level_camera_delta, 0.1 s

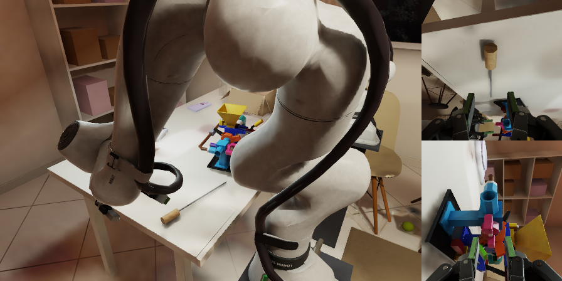R 105 535 881, -64 9 77, -5 -100 7, 34. L -155 527 624, 40 82 41, -73 1 68, 44. Camera 642, 0 48 88, 100 1 0

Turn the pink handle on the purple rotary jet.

R500502485507501504499 L500500500500500500500
